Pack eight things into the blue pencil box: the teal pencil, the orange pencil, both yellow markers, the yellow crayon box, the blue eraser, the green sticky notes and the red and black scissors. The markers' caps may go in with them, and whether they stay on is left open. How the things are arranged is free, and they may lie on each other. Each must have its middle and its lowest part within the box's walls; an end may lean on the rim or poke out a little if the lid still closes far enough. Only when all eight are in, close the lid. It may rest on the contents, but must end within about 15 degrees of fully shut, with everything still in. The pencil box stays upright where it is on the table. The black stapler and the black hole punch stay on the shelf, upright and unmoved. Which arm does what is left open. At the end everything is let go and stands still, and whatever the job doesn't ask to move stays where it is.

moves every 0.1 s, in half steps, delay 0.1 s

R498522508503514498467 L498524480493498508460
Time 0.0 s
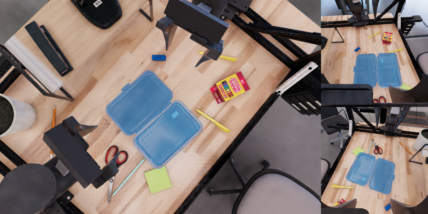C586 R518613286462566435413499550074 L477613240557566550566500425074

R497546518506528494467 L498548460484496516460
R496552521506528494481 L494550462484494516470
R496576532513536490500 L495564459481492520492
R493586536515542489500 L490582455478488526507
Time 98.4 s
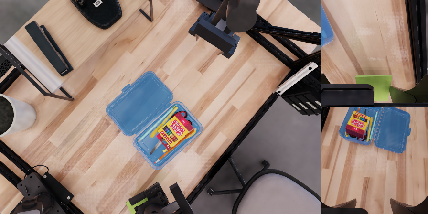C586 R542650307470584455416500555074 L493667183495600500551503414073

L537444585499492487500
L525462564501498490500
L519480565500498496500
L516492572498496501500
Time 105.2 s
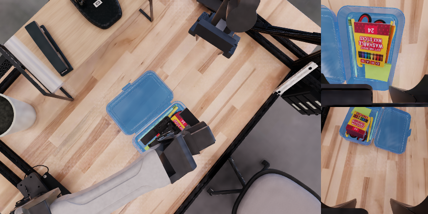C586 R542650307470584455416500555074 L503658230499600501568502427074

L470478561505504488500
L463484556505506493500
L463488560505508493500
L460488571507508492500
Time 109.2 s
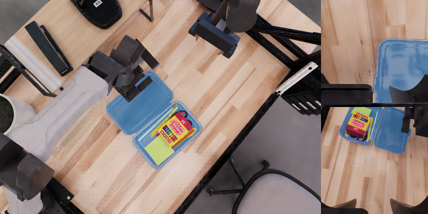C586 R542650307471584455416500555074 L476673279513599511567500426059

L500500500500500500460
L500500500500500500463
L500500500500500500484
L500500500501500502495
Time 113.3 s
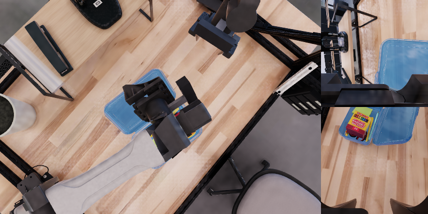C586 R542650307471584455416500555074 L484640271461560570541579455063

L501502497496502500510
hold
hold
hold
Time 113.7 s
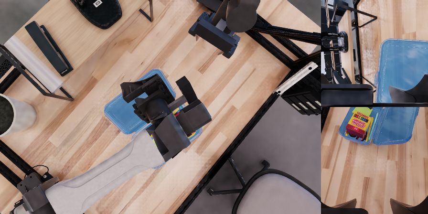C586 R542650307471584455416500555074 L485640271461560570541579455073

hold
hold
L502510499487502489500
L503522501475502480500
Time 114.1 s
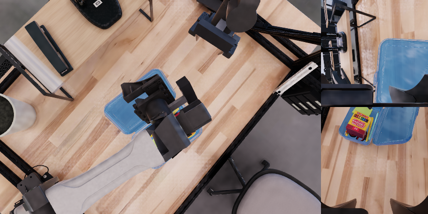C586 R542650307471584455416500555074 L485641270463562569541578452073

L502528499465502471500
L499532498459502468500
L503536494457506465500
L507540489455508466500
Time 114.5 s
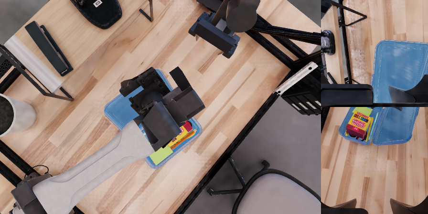C586 R542650307471584455416500555074 L485645272474578557554561441073

L509542483453508467500
L511542482453508467500
L514538480454508464500
L517532477456508463500
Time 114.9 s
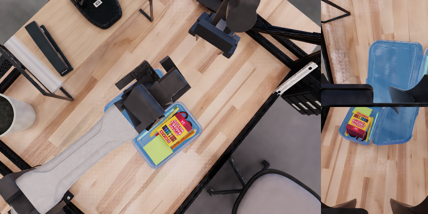C586 R542650307471584455416500555074 L485650272490592538561536429073

L521526472456508463500
L522522469457506465500
L523512468462506469500
L523504468466504473500
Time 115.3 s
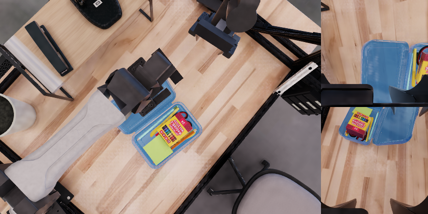C586 R542650307471584455416500555074 L486653269506598518564510424073

L535482464473504476500
L542464460476504479500
L549456453480502481500
L553458451482500485500
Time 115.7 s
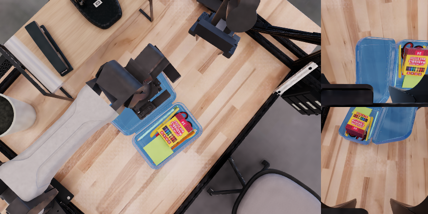C586 R542650307471584455416500555074 L489646264517598507563495423073

L559462441485498490500
L569468431487498494500
L574490423489498497500
L575508422490498499500
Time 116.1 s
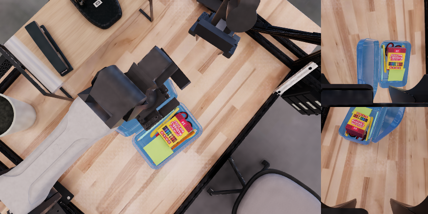C586 R542650307471584455416500555074 L497635256523597505561489422073

L563520429489496501500
L559528430489494504500
L559536430490492506500
L558540432492492507500
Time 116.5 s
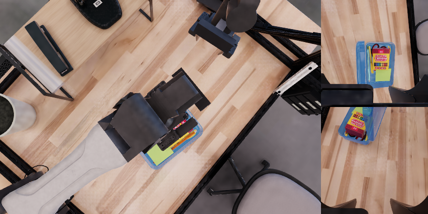C586 R542650307471584455416500555074 L506634245525597502560486421073

L558552432492494507500
L558562437495492507500
L548572443494492510500
L537590444494492513500
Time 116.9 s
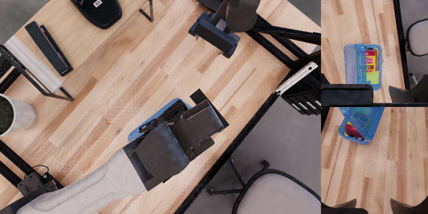C586 R542650307471584455416500555074 L517636235529596502559484421073

L533604449493492516500
L518592460494492517500
L513592467496492516500
L512598472496492514500
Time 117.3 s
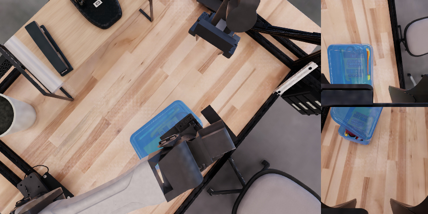C586 R542650307471584455416500555074 L523644228529596500560482422073

L506604474497494515500
L500602472496494516500
L497582479497496515500
L492568486497496515500
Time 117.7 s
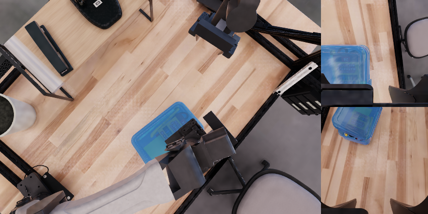C586 R542650307471584455416500555074 L526653225529596500560482422073

L490558490497496515500
L491554492499496514500
L491552492499496514500
L489552493499496514500
L490536490497496515500
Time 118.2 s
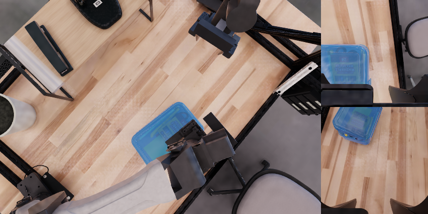C586 R542650307471584455416500555074 L526653225528596501561483423073

L490520490497496515500
L488490491499498510500
L498456497
L479446491
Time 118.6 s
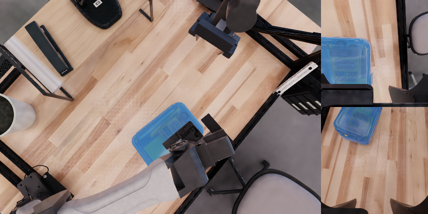C586 R542650307471584455416500555074 L522654223521598498563485423073

L459444484506498494500
L435444475506498494500
L428442474506498494500
L432450477506498494500
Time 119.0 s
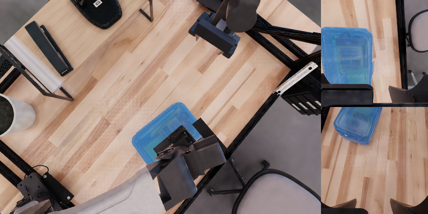C586 R542650307471584455416500555074 L514647220522597499562485423073

L441464481505498497500
L450476485
L459482489
L467484491505498497500
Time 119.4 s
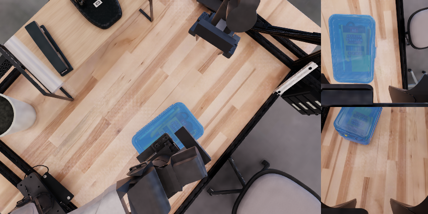C586 R542650307471584455416500555074 L505643216523597499562485423073

L473482493505498497500
L474482494
L477484497
L477488497
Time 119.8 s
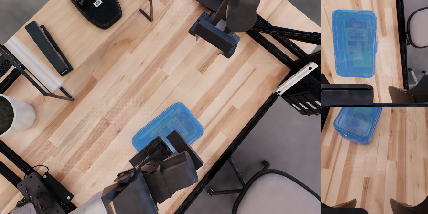C586 R542650307471584455416500555074 L502641215524597500562485423073

L478490494
L478488494
L485490497
L488490500
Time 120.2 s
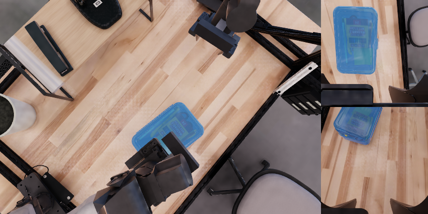C586 R542650307471584455416500555074 L500640214525597500562485423073

L488494500
L490496499
L490494499
L491494500
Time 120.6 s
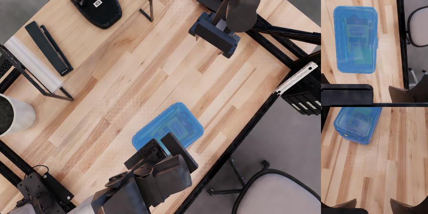C586 R542650307471584455416500555074 L499640214524597501562485423073

L494494501
L496496500
hold
hold
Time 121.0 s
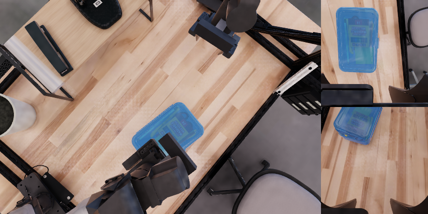C586 R542650307471584455416500555074 L499639214525597502562486423073

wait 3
L527510510
L553520520
L580528531498502501500
L566530527
L565532525
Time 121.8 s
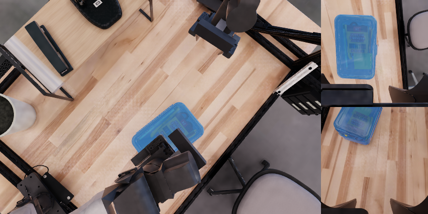C586 R542650307471584455416500555074 L506642217524597502563486423073

L573530527498502504500
L591534534
L568534526
L558546520
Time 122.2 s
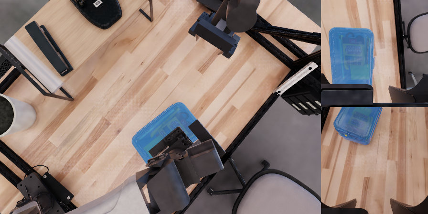C586 R542650307471584455416500555074 L517645222523597501563486424073

L557552518497502502500
L548568516
L527586507
L513582502
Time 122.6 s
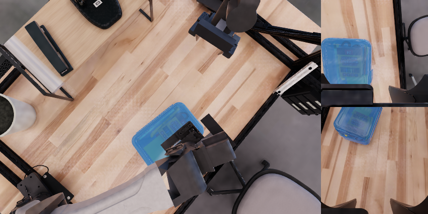C586 R542650307471584455416500555074 L524651225525597502563486423073

L501580497495502507500
L498562497495502507500
L501546497496502505500
L500510496497502506500
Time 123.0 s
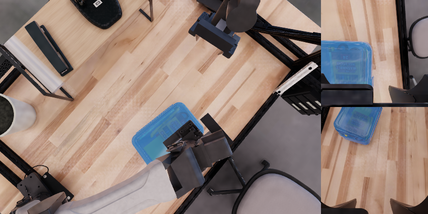C586 R542650307471584455416500555074 L524657225525597502563486423073

L498476497497502506500
L495458496
L501452497
L471462486
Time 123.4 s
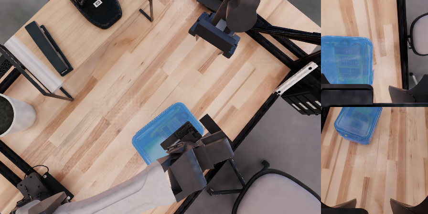C586 R542650307471584455416500555074 L520653223520598500563487424073

L458458483
L458456483500502493500
L464464486500502493500
L470480487
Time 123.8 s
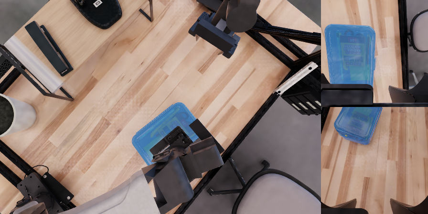C586 R542650307471584455416500555074 L513646220521598500563487424073

L474490487
L480490489
L486490492
L490488494
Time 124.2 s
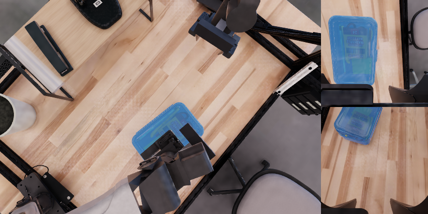C586 R542650307471584455416500555074 L507645218520598500563487424073

L491488496
L490490494
L491490496
L494492497
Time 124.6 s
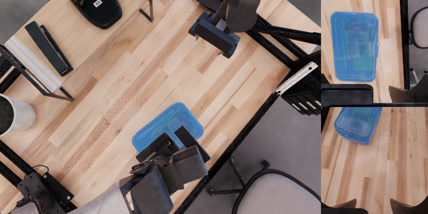C586 R542650307471584455416500555074 L505644217520598500563487424073

L500494500
L503496501
L505496501
L505496501
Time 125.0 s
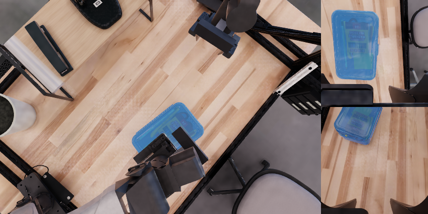C586 R542650307471584455416500555074 L504643217520598500563487424073

L505496501
L505496501
L505498501
L503496501
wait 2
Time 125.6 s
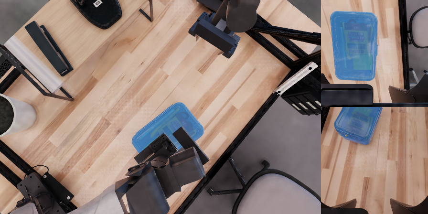C586 R542650307471584455416500555074 L505643216522598500562486423073

hold
hold
hold
hold
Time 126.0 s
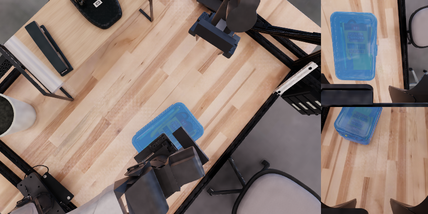C586 R542650307471584455416500555074 L505643217522598499562486423073

hold
hold
hold
hold
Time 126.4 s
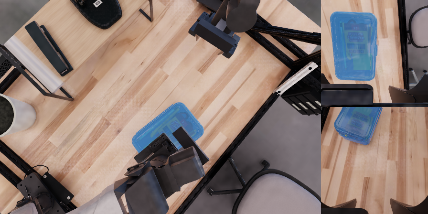C586 R542650307471584455416500555074 L505643217522598499562486423073

hold
hold
hold
hold
